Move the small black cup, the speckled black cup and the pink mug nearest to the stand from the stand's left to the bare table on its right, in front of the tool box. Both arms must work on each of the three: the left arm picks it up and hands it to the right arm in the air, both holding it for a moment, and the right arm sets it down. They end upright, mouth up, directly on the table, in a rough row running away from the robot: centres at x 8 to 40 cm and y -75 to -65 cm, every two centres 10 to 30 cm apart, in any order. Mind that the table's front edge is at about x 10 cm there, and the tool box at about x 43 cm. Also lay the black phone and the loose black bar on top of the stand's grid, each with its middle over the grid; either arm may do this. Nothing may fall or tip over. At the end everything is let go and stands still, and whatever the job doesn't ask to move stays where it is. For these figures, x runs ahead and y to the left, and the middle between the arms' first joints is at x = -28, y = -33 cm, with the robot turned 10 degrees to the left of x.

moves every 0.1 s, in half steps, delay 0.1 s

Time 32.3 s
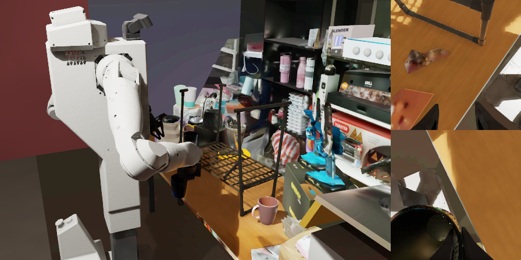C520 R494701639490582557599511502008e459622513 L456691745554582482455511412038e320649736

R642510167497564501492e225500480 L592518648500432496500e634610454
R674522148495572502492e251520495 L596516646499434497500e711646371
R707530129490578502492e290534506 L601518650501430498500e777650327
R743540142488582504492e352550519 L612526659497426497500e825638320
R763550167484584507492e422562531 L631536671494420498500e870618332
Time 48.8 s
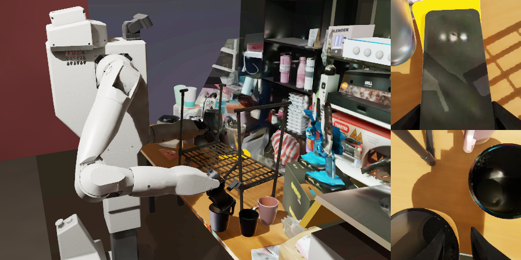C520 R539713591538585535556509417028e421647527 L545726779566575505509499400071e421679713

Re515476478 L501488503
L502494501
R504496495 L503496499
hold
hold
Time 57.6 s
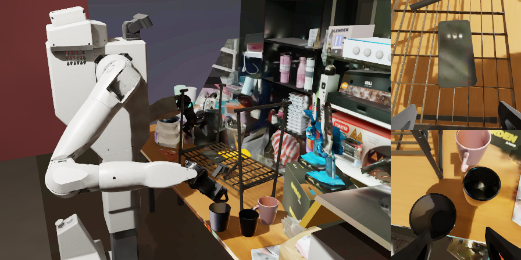C520 R530691582554571545560505420059e393652542 L510682726542574447421500439085e386677742

done
